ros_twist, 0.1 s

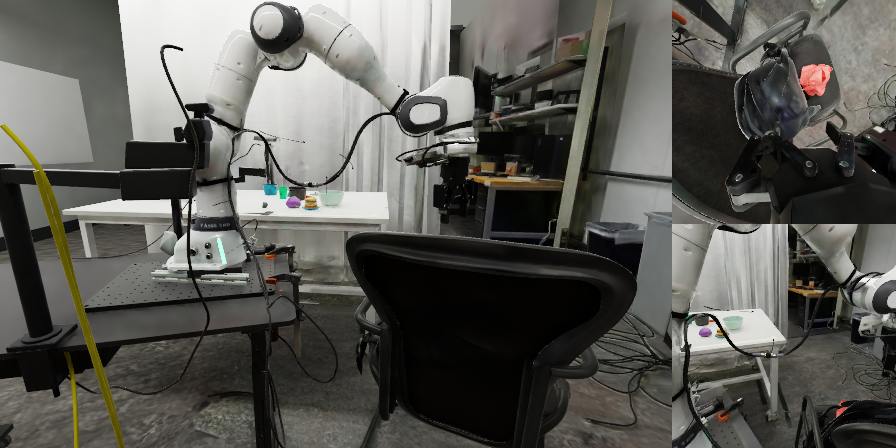R 626 -204 148, 8 0 -100, 90 42 7, 80. Camera 159 -926 330, 19 95 -24, 98 -20 0

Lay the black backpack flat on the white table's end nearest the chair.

twist: {linear: {x: -0.080, y: -0.104, z: 0.008}, angular: {x: -0.02, y: 0.07, z: 0.42}}
gripper: {position: 0.080}
